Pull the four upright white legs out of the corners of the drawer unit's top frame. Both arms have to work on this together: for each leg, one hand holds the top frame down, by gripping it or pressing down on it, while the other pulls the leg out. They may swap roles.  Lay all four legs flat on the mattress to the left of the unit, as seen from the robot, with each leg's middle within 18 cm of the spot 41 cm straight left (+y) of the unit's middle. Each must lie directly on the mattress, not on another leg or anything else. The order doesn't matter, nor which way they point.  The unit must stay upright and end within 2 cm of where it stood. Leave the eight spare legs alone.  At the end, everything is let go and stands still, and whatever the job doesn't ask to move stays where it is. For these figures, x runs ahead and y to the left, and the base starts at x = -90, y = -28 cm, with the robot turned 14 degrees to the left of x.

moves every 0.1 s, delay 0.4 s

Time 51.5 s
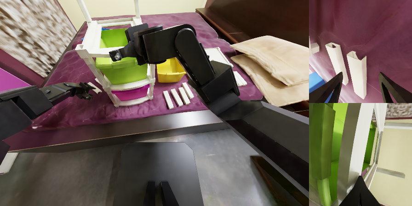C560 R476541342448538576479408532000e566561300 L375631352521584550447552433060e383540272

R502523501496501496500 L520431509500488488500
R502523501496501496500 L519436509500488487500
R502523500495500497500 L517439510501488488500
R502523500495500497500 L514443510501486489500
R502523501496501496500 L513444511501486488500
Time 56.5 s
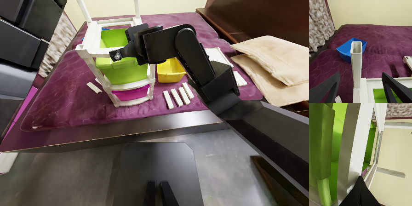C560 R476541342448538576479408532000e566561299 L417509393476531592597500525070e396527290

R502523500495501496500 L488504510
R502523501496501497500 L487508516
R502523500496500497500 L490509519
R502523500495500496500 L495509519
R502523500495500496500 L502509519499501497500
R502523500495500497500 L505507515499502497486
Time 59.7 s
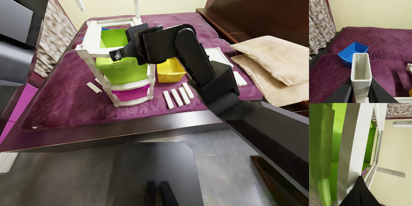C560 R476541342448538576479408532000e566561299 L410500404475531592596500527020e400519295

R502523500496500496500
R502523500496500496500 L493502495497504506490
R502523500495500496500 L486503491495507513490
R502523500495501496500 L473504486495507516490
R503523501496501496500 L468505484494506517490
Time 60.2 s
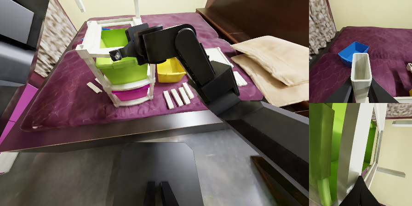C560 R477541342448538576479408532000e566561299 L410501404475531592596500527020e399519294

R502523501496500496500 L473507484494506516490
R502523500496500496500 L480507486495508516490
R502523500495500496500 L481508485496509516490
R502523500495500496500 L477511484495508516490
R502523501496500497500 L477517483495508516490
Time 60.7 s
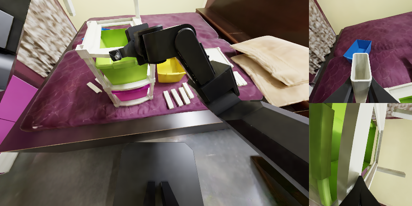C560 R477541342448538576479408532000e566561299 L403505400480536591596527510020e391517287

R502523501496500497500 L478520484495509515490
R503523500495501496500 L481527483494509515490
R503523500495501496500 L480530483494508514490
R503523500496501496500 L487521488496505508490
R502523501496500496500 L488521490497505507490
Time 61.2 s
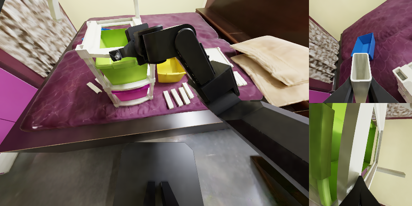C560 R476541342448538576479408532000e566561299 L395512393487539591584553489020e382516277

R502523500496500496500 L492525489497509510490
R502523500495500496500 L487532486495506509490
R502523500496501496500 L485535485495505508490
R502523501496501496500 L490532487497507508490
R502523501496500496500 L493535487496507507490
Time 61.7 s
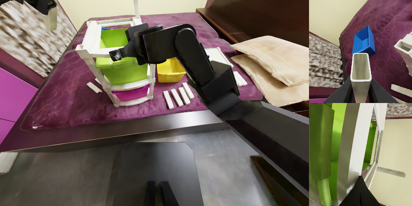C560 R477541342448538576479408532000e566561299 L390524388492542590569567474020e377516270

R502523500495500496500 L494525490496504505490
R503523500495501496500 L493524490497504505490
R502523501496501496500 L493525489498507506490
R502523500496500497500 L489538484496507507490
R502523500495500496500 L490528488496503505490
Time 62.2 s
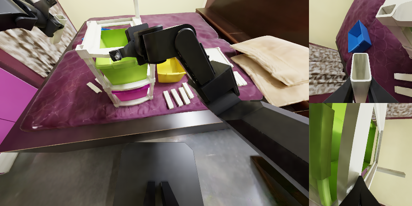C560 R476541342448538576479408532000e566561299 L385541383495548587558573463020e374518264

R502523500495501496500 L493525489497504505490
R502523500496501496500 L494525490498507507490
R502523500496500497500 L489537484496507508490
R502523500496500497500 L490527487496504505490
R502523500495500496500 L489525488497504505490
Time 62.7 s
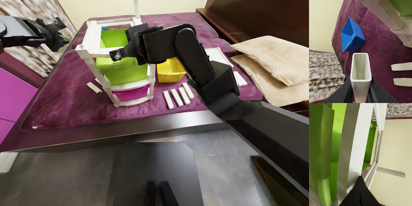C560 R477541342448538576479408532000e566561299 L383553379501550587545577455020e373520262

R502523500495501496500 L489525489499508507490
R502523500496501496500 L486538483496507507490
R502523500496500496500 L484527487496502505490
R502523500496500496500 L484523488497503505490
R502523500496500496500 L484524488499507508490
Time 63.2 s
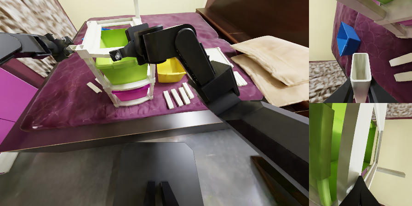C560 R477541342448538576479408532000e566561299 L383566375508553585527581447020e372521260

R502523500495500496500 L481534484496506508490
R502523500495501496500 L480539481495507508490
R502523500496501496500 L481534483497508509490
R502523500496500497500 L482530484497506508490
R502523500496500497500 L483532484497507508490
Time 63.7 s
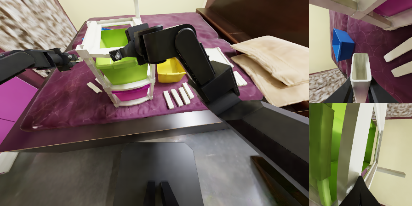C560 R477541342448538576479408532000e566561299 L380581369513558581510580441020e372523259

R502523500495500496500 L483532484498508508490
R502523500495501496500 L483531485498506507490
R502523500495501496500 L485534485497506507490
R502523500496500496500 L489535487498508508490
R502523500496500497500 L490538487498509507490
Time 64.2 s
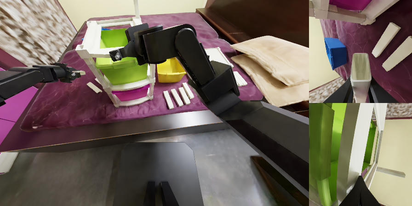C560 R477541342448538576479408532000e566561299 L375596363518561577487579440020e373527260

R502523500496500496500 L488540486497507506490
R502523500495500496500 L485539488498505507490
R502523500495501496500 L486538489499505507490
R502523500495501496500 L488527491498502504490
R502523500496500497500 L489524493498500503490
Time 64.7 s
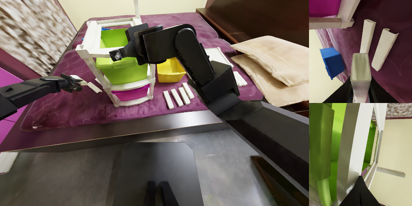C560 R477541342448538576479408532000e566561299 L371612357523565572467575443020e375533262

R502523500496500497500 L490520497500501503490
R502523500495500496500 L491524496
R502523500495501496500 L493521495499500502490
R502523500495501496500 L492514496
R502523500496500496500 L490510497499499502490
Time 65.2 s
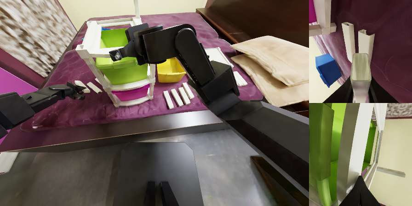C560 R477541342448538576479408532000e566561299 L369625354525566571458573446020e380542266

R502523500496500497500 L492509497
R502523500495500496500 L494508499
R502523500495500496500 L495508498
R502523500495500497500 L494508498
R502523500496501496500 L494508498
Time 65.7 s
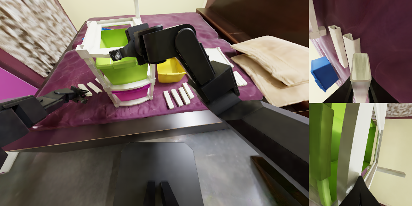C560 R477541342448538576479408532000e566561299 L368633353525568569455571446020e385548270

R502523501496501496500 L495505499
R502523500496500496500 L495502500500499501518
R502523500495500496500 L495499500501499501518
R502523500495501496500 L495499500500499501515
R502523500496500496500 L497499499
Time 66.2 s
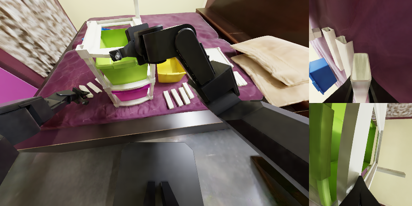C560 R477541342448538576479408532000e566561299 L368637352525569568455571445020e388551272

R502523500496500497500 L497499500
R502523500496500496500 L497498500
R502523500495501496500 L497499500
R503523500495501496500
R502523500496500497500
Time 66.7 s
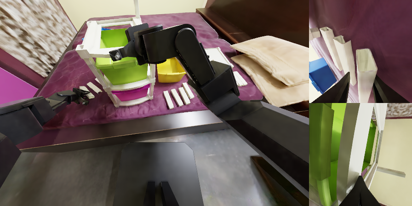C560 R477541342448538576479408532000e566561299 L368637352524569568454570446036e389552273

R502523500496500497500 L498499501
R502523500495500496500 L499499501
R502523500495501496500
R502523500495501496500 L502499501
R502523500496500496500 L502499501
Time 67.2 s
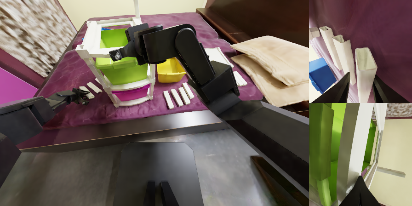C560 R477541342448538576479408532000e566561299 L367637352524569568454570445036e389552273

R502523500496500497500 L502499501
R502523500496500496500
R502523500495501496500 L497494497501500500505
R503523500495501496500 L493488493501499500505
R502523500496500496500 L490481487500500500507
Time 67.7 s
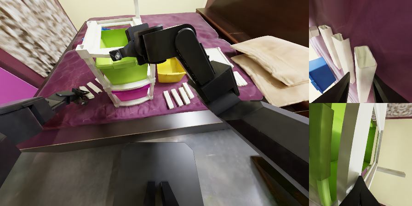C560 R477541342448538576479408532000e566561299 L367637352523569569454570445036e388551272

R502523500496500497500 L485476481500501500505
R502523500495501496500 L493461484500501496500
R502523500495501496500 L503450489499500493500
R502523500496500497500 L514438498500500487526
R502523500496500497500 L521430508501499483526
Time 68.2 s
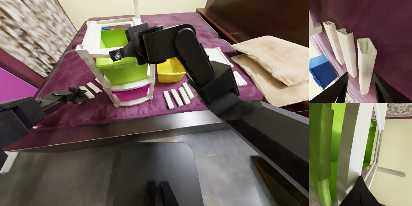C560 R477541342448538576479408532000e566561299 L362630349522568570455571446044e382544266

R502523500495500496500 L526432512500499482514
R502523500495500496500 L528437510498500481500
R502523500495501497500 L525442509497499482500
R502523500495501497500 L522443510497498482500
R502523500495500496500 L522446510496499482500
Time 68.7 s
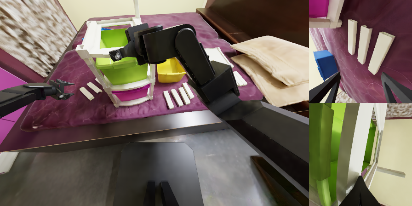C560 R477541342448538576479408532000e566561299 L364605345533567566474574438069e371528254

R502523500495500496500 L521448511495498483500
R502523500495500497500 L521449512495497484500
R502523500496500497500 L524450513494497484500
R503523500496501496500 L525452513493496484500
R502523500495501496500 L527454517494495485500
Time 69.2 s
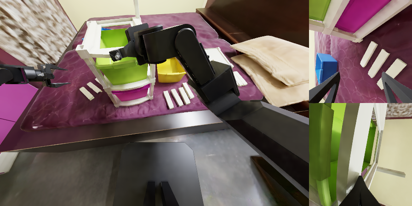C560 R477541342448538576479408532000e566561299 L375581347551562560502568427069e368519251

R502523500495501496500 L527457516494494485500
R502523500495500496500 L522459515493492485500
R502523500496500497500 L521461516493491486500
R502523500496500497500 L522461518493490486500
R502523500495500496500 L523464517493490487500
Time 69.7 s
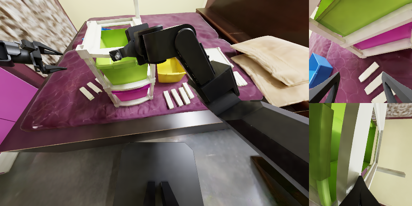C560 R477541342448538577479408532000e566561299 L388560351562556555527551418069e369515254

R502523500495501496500 L521467516493489488500
R502523500495501496500 L522471515493489488500
R502523500495500497500 L525475513493490489500
R502523500496500497500 L534476511493492489500
R502523500496500496500 L536475510494492490500
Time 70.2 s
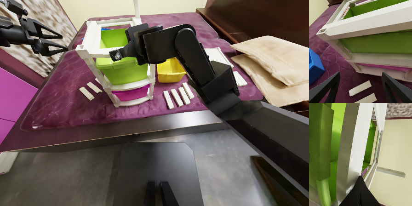C560 R477541342448538576479408532000e566561299 L399541359565546561555527421069e371515258

R502523500495500496500 L539473511495491490500
R503523500495501496500 L542474511495491489500
R502523500496501496500 L546475511497493490500
R502523500496500496500 L545476511499494492500
R502523500495500496500 L538479508500496494500
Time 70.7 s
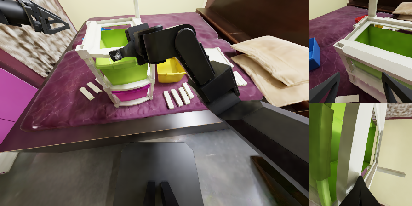C560 R476541342448538576479408532000e566561299 L408529368556542571578502438069e372514260

R502523500496500496500 L537478508501495494500
R502523500496500497500 L535477512501492494500
R502523500496500496500 L542477511501494494500
R502523500495501496500 L545478512502494496500
R503523500495501496500 L542480513503492497500
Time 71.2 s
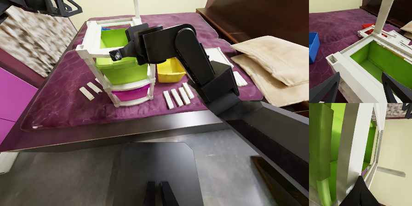C560 R477541342448538576479408532000e566561299 L421522376546539580589487456069e375515266

R502523500496500496500 L542480514503492498500
R502523500496500497500 L534485507502497499500
R502523500496500496500 L534486508503497500500
R503523500495501496500 L530488513502491501500
R503523500495501496500 L538488516502492501500
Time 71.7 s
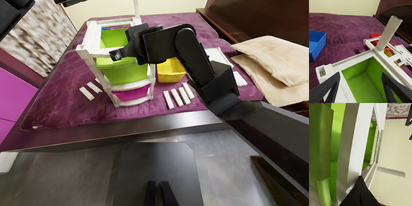C560 R477541342448538576479408532000e566561299 L436515385531535588595479475069e382515277

R502523500495500497500 L537490511502497501500
R502523500496500497500 L531494512501495503500
R502523500496500496500 L522495518501489504500
R503523500495501496500 L531492521501489504500
R503523500495501496500 L531494513500495503500
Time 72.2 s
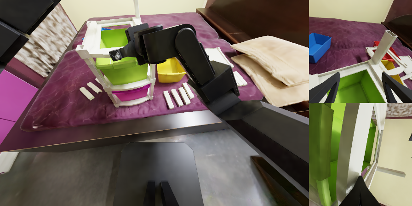C560 R477541342448538577479408532000e566561299 L453509390522532592597480484069e395513290

R502523500496500497500 L526496514499494504500
R502523500496500496500 L517496518500488506500
R503523500495501496500 L522496521500489506500
R503523500495501496500 L528496513500495504500
R502523500496500496500 L515497511499494504500
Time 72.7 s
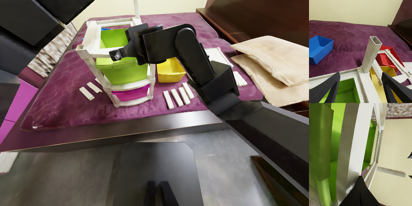C560 R476541342448538576479408532000e566561299 L464508397503531595599486501069e412509302

R502523500496500497500 L506497511499493504500
R502523500496500496500 L505495512500493504500
R503523500495501496500 L511496508500495504500
R503523500495501496500 L511497506500496504500
R502523500496500497500 L506496506500497503500
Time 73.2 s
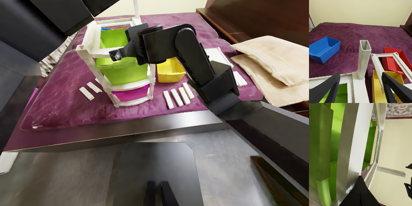C560 R476541342448538576479408532000e566561299 L472507404488532594599493515070e428504309

R502523500496500497500 L502495506500497502500
R503523500495500496500 L503494505500496502500
R503523500495501496500 L505494505501496503500
R503523500496501496500 L507494504501498503500
R502523500496501496500 L502496502
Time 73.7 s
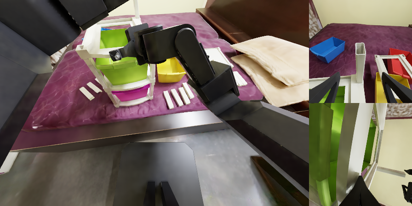C560 R476541342448538576479408532000e566561299 L477508407482532593598497521070e437502311

R502523500496500496500 L497495501
R502523500496500496500 L497494501
R502523500495501496500 L497494501
R502523500495501496500 L497494501
R502523500496500496500 L498495501
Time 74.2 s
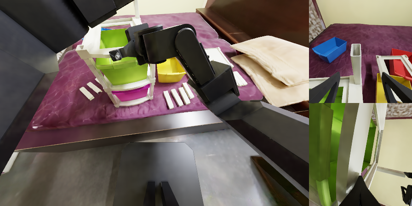C560 R477541342448538576479408532000e566561299 L479508409478532592597499523070e442500311

R502523500496500497500 L499498500
R502523500496500496500
R503523500495500496500
R503523500496501496500
R503523500496501497500 L495504508
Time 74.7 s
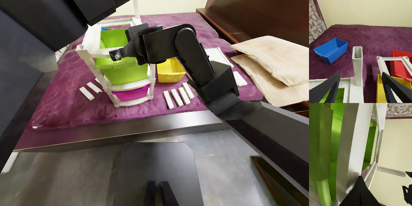C560 R477541342448538576479408532000e566561299 L479506409477531592597499524070e442500311

R502523500496500497500 L490507515499500500500
R502523500495500496500 L486513520498498499500
R503523500495501496500 L490515522498498498500
R503523500496501496500 L495517519497498497500
R502523500496500496500 L495520517497498497500
R502523500496500496500 L496519513497499498486
